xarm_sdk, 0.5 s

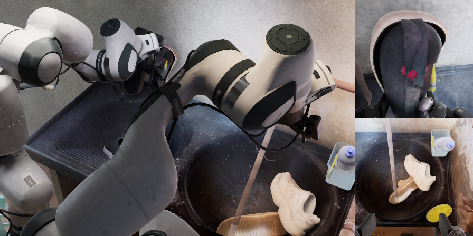R 290 -342 411, 42 1 -91, 0 -100 -1, 89. L 654 224 152, 58 -8 -81, -13 -99 1, 56. Camera -465 -487 1085, 66 37 -65, 49 -87 0
right.set_servo_cartesian([289.8, -342.3, 411.3, -179.5, -24.7, -0.1])
right.set_gripper_position(845)
left.set_servo_cartesian([654.4, 224.2, 151.8, 179.5, -35.6, -7.2])
left.set_gripper_position(534)

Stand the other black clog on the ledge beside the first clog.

right.set_servo_cartesian([288.5, -340.5, 411.3, -179.6, -25.0, 0.0])
right.set_gripper_position(849)
left.set_servo_cartesian([658.0, 224.7, 157.6, 180.8, -37.4, -7.5])
left.set_gripper_position(147)
